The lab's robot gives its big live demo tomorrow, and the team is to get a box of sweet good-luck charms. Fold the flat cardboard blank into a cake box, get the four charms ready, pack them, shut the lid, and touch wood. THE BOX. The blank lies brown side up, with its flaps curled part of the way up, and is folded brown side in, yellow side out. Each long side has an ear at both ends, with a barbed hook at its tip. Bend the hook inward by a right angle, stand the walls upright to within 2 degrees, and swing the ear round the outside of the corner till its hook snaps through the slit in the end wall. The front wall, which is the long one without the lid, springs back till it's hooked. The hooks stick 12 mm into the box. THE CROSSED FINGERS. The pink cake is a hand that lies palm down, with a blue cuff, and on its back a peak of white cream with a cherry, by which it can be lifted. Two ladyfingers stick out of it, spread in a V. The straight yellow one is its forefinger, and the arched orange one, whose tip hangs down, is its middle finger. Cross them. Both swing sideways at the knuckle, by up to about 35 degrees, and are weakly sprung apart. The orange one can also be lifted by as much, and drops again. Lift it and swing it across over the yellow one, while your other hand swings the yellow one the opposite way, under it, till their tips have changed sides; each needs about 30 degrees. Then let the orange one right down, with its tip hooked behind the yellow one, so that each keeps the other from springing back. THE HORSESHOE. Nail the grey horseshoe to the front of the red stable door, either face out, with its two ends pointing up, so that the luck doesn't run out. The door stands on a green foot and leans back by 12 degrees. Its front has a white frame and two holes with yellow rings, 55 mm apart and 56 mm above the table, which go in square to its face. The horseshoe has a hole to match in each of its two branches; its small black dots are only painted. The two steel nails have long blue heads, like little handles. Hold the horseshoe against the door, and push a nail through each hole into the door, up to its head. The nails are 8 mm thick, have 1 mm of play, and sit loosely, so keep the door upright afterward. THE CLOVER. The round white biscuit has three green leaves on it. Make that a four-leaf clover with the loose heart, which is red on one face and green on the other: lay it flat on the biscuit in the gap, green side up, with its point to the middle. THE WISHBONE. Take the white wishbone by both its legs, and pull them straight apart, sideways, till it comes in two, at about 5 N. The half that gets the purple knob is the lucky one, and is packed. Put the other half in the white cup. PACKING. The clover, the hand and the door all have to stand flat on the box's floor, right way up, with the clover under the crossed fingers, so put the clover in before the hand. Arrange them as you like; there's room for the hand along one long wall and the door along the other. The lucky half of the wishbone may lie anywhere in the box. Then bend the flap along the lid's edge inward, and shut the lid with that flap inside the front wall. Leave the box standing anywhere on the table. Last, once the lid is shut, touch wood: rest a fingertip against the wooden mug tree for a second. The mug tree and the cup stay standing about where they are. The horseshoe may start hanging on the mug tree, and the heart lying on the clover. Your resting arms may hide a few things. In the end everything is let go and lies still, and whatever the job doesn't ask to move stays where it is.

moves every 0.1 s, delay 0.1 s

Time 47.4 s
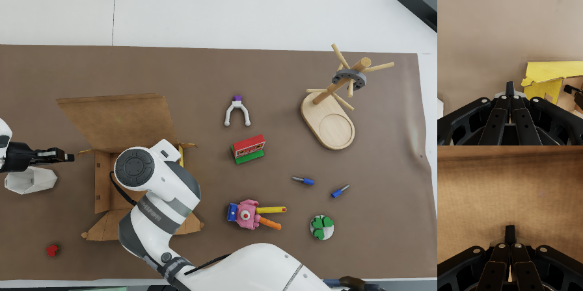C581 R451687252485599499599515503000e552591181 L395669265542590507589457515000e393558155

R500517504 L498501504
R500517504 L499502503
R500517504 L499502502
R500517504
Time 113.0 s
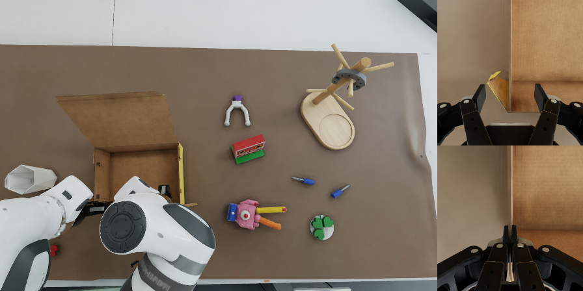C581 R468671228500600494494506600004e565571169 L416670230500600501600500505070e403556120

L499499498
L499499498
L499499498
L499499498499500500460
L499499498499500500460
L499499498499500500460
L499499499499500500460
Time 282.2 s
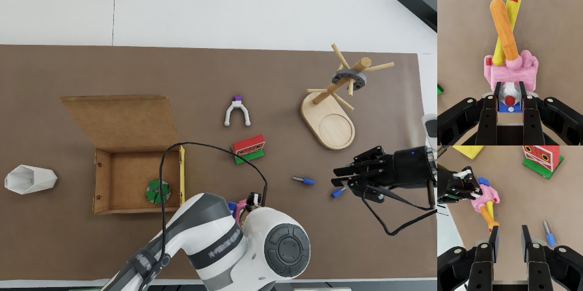C581 R569630249442581489549546574028e609554139 L523667223498600499480498402027e427566160

L443440488501495498490
L435443486501495497490
L431446484501495497490
L430448484502494497490
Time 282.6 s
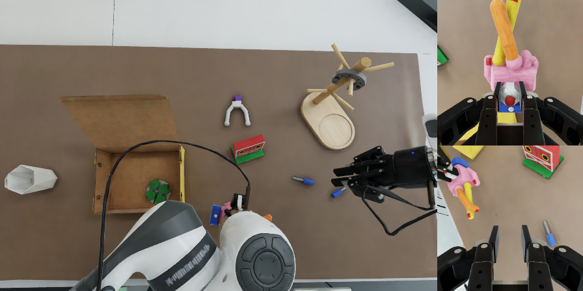C581 R569630249442581489549546574028e609554139 L510651222497600498484498401027e417560152

L436456486502494497490
L443463488502495496490
L452471490501496496490
L453480494501496496490
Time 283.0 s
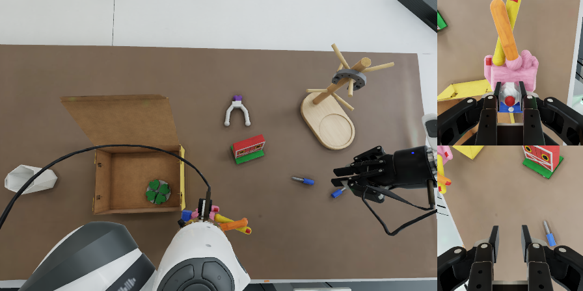C581 R569630249442581489549546574028e609554139 L492638221497600499488499401027e406556141

L453485498501496496490
L456488500501496496490
L456493503501496496490
L455497505501495496490
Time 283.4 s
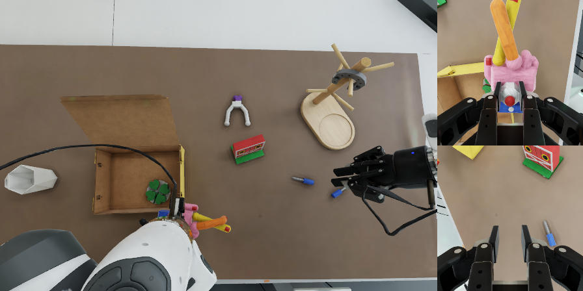C581 R569630249442581489549546574028e609554139 L479635223496600499491499400027e400555136

L456500506501496496490
L455503509502496496490
L455505511502496496490
L456507513503496496490
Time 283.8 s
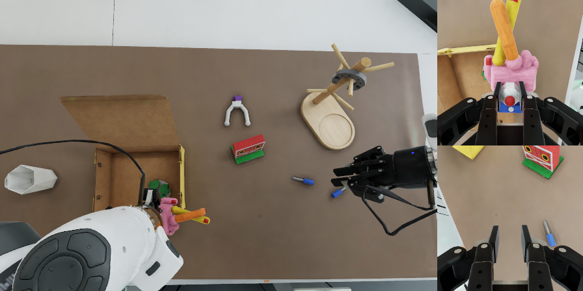C581 R569630249442581489549546574028e609554139 L465637227496600497495497400027e397555133

L469504509504497496490
L469504510505497496490
L467504512505497497490
L463505514505497497490
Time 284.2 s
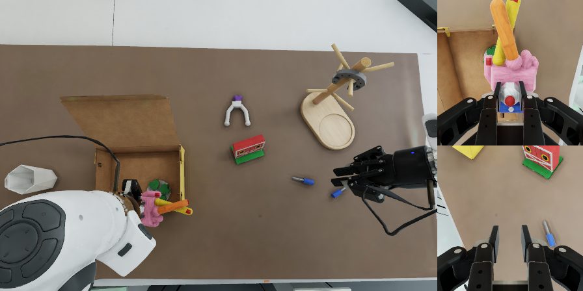C581 R569630249442581489549546574028e609554139 L455640231497600495499495400027e395555132

L468503512505498497490
L470502510506498498490
L474501508506498498490
L476500507506499499490
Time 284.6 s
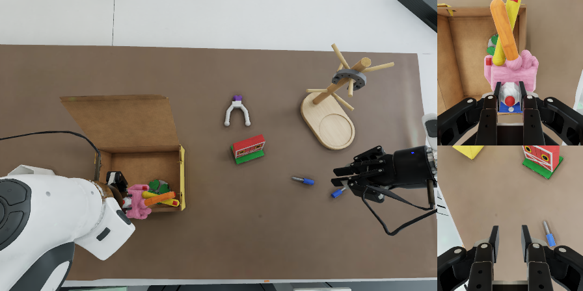C581 R569630249442581489549546574028e609554139 L446643235499600494501494400027e394555132

L478499507506499499490
L480499506506499499490
L483498505506499499490
L484498505506500500490
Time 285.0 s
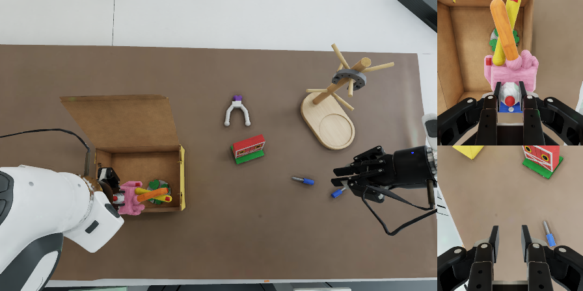C581 R569630249442581489549546574028e609554139 L442644237500600494503494400027e394555132

L485497504506500500490
L486497505506500500490
L486498505506500500490
L488497504506500499490
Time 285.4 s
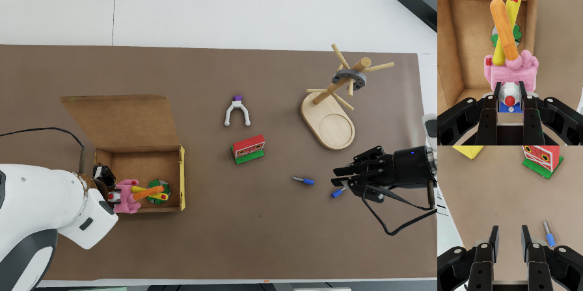C581 R569630249442581489549546574028e609554139 L439645238499600494503494400027e393555133

L490497503506500499490
L492496502506500500490
L494495501506500500490
L495495501506500500490
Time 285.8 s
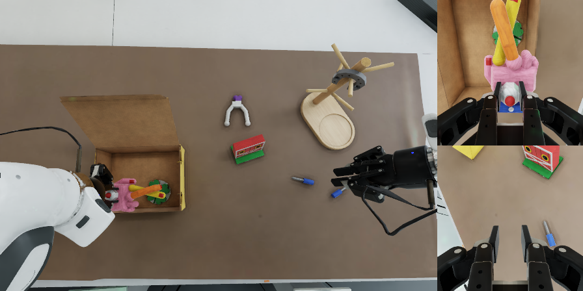C581 R569630249442581489549546574028e609554139 L437645238500600495504495400027e393555132

L495495501506500500490
L495495501506500500490
L495495501506500500490
L495495501506500500490
L495495499505500499490
L496496497503499499490
L498497497
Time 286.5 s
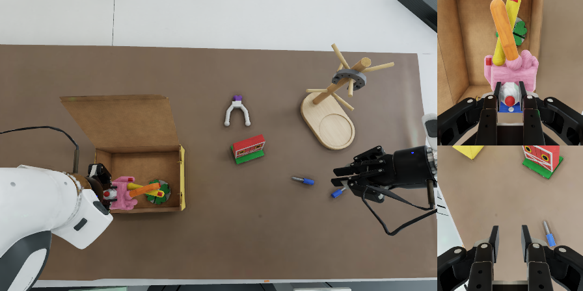C581 R569630249442581489549546574028e609554139 L437645239499600499503499400027e392555131

L499499498
hold
hold
hold
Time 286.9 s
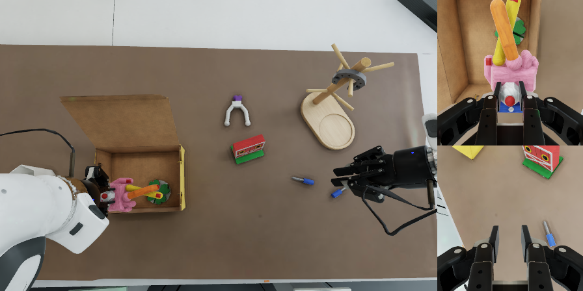C581 R569630249442581489549546574028e609554139 L436644238500600499503499400027e392555129

hold
hold
hold
hold
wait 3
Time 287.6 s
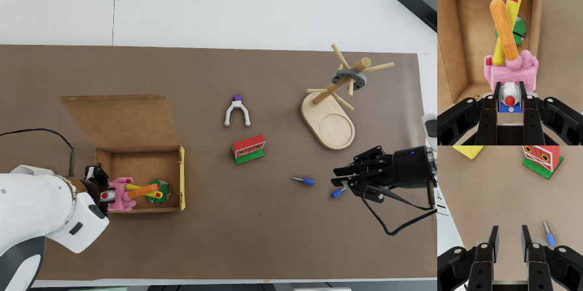C581 R569630249442581489549546574028e609554139 L436644239500600500503500400027e391555129

hold
hold
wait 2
L500511501
L500523502
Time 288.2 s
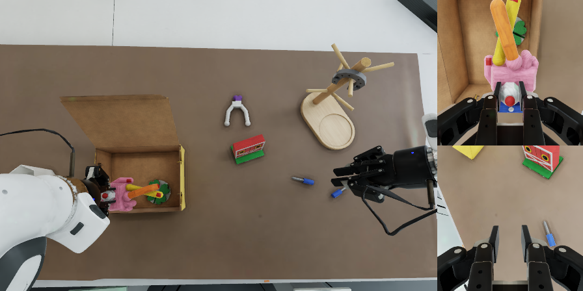C581 R569630249442581489549546574028e609554139 L436644239500600500504500400027e391555129

L500536501
L500545501
L500548502
L500546504
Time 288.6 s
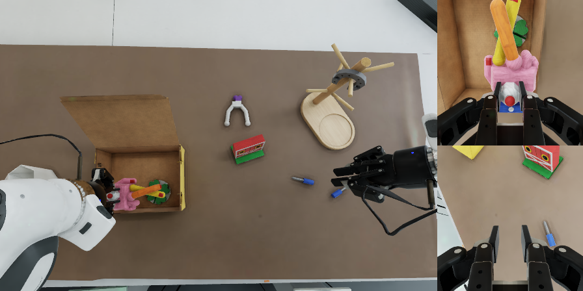C581 R569630249442581489549546574028e609554139 L436653238501600501504501400027e391555130

L500538505
L499532505
L498526505
L496523505
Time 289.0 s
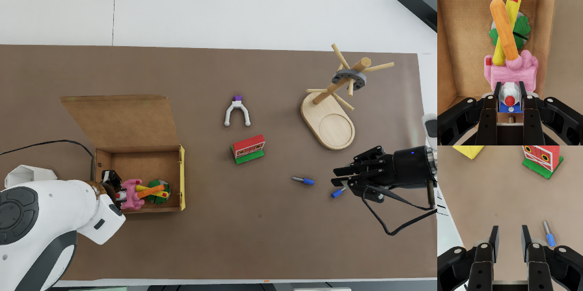C581 R569630249442581489549546574028e609554139 L436663237501600501504501400027e393555133

L496519504
L495516504
L495515504
L494514504
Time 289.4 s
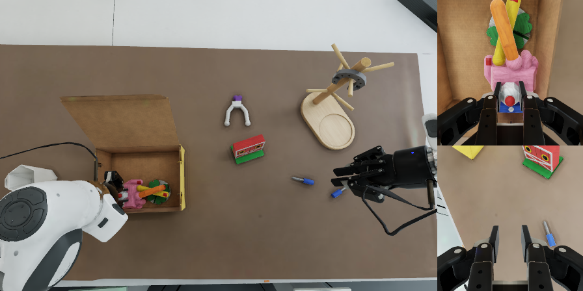C581 R569630249442581489549546574028e609554139 L435668237501600501504501400027e394555134

L493514504
L493515504
L493513504
L494511505
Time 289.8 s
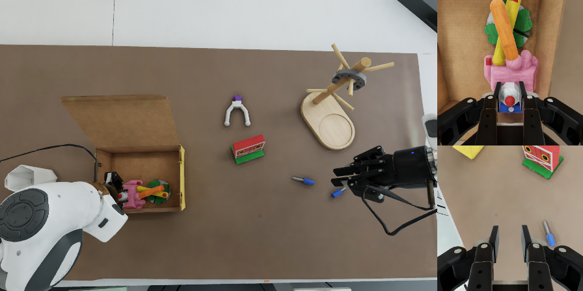C581 R569630249442581489549546574028e609554139 L434670237501600501505501400027e393555135

L495508506
L496507506
L496506506
L496507506
L496507506
L496507506
L496506506
L496506506
L496506506
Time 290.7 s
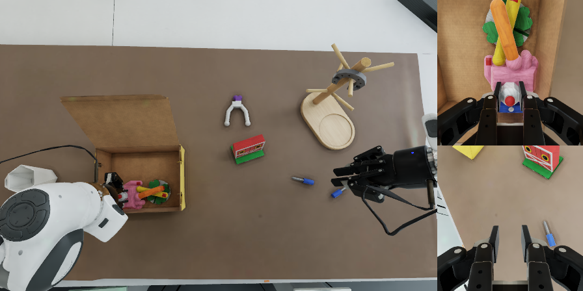C581 R569630249442581489549546574028e609554139 L434671236501600501505501400027e394555135

L497505506
L497504506
L497503506
L497503506
L497503506
L497502506
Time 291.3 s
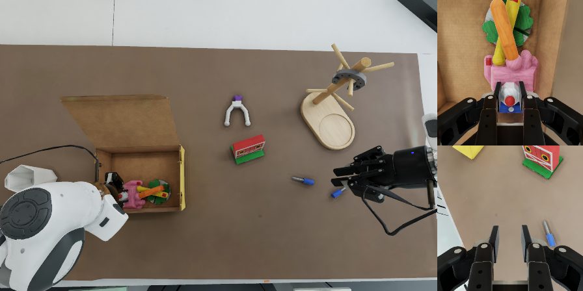C581 R569630249442581489549546574028e609554139 L434672237501600500505500400027e394555136

L499501505
L501500504
L502499502
L502499502
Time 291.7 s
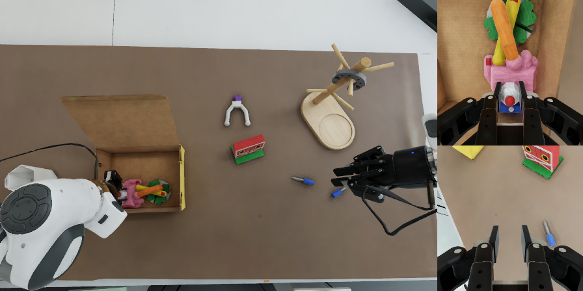C581 R569630249442581489549546574028e609554139 L433673238500600500504500400027e395555137

L502499501
hold
hold
hold
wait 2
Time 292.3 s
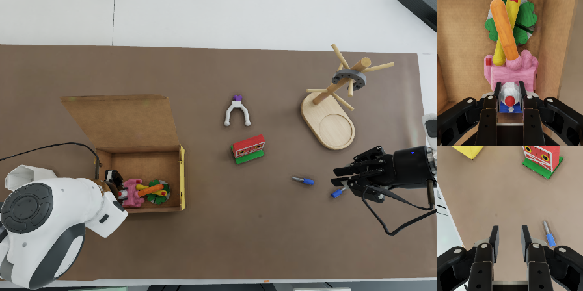C581 R569630249442581489549546574028e609554139 L433672238500600500504500400027e395555137

L500502499
L500504499
L500507499
L500508499
